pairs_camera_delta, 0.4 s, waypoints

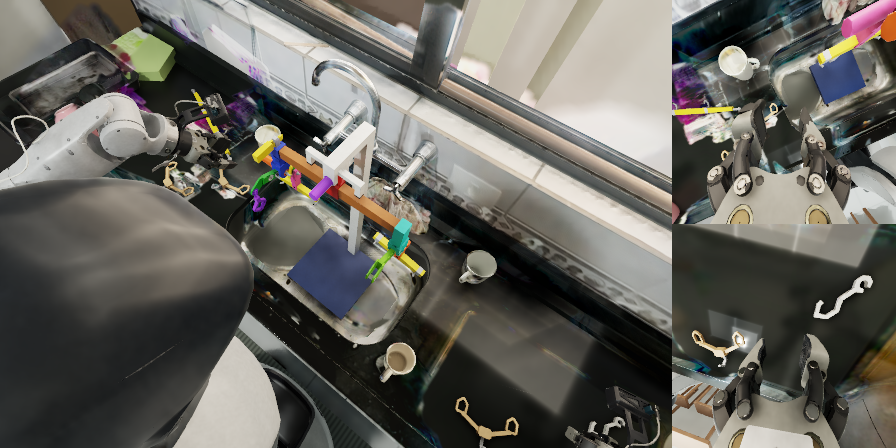R 496 432 757, 1 12 99, 90 44 -6, 50. L -258 -160 896, 58 9 81, 44 80 -41, 42. Camera 931, 0 -45 -89

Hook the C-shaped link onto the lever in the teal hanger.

R: position x=+39 y=-3 z=+7 rotation rx=-3.1 ry=+4.3 rz=+1.4 grip=+1 | L: position x=+0 y=+0 z=+0 grip=+1
